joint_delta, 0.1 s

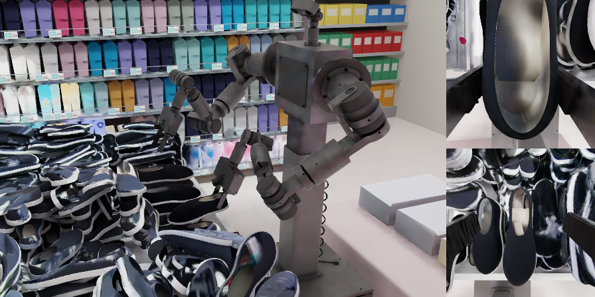R joints 148 -96 -100 -81 -15 116 17, 569 -162 405, 47 0 -89, 0 -100 0, 90. L joints 37 81 -3 -99 -32 100 -104, 394 101 231, 38 -8 -92, 1 -100 10, 57. Camera 943 1675 1068, -32 -88 -34, -94 34 0

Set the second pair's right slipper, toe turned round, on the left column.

R503499500503500500499499 L499501499498500501500459
